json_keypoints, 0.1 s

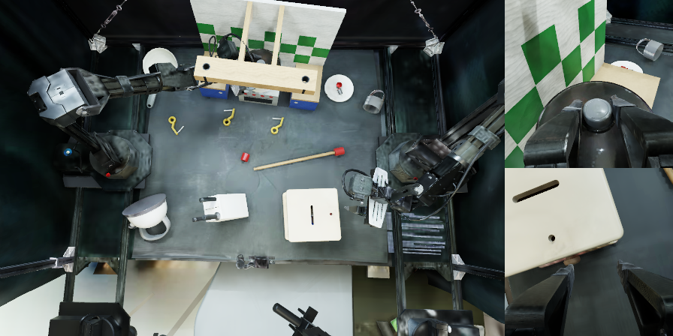R -129 -242 138, 1 53 -85, 97 -22 -13, 40. L 262 15 183, 37 -90 -24, -92 -39 1, 25. Camera -200 22 1029, 18 1 -98, 2 -100 -1
{"right": {"points": [-129.2, -305.7, 239.8, -157.6, -235.7, 141.8, -99.5, -248.9, 134.0]}, "left": {"points": [217.5, 122.9, 212.0, 241.4, 6.8, 182.8, 282.7, 24.0, 182.4]}}

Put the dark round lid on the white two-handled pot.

{"right": {"points": [-145.6, -324.9, 211.0, -177.1, -256.5, 112.8, -116.7, -257.9, 111.0]}, "left": {"points": [217.6, 122.8, 211.6, 252.8, 11.5, 182.2, 271.3, 19.2, 182.1]}}
